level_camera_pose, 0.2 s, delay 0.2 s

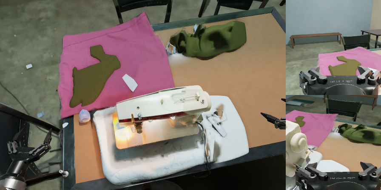R 466 646 286, -41 58 70, 85 -3 52, 102. L -376 673 210, 6 24 97, 100 0 -6, 94. Camera 948, 0 89 46, 100 0 0
R617661322459558570585497552102 L406668303506524597600500494094

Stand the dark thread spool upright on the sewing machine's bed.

L406678290509524597600500491086
